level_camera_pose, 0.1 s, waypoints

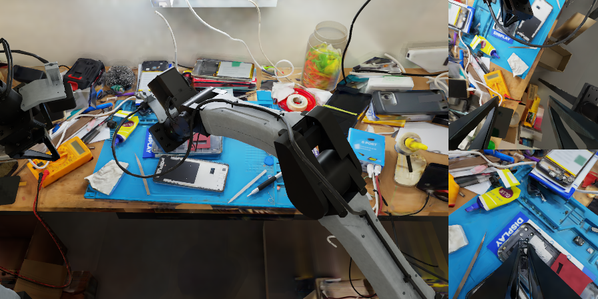R -142 667 574, -42 80 44, 72 0 69, 13. L -316 510 434, 32 94 13, 41 -1 -91, 77. Camera 703, 0 78 62, 100 1 0
R465667393458580544572500569013 L421627358532594513541499409077

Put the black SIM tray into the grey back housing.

R465667393459580543572500569026 L421627358532594513541499409078
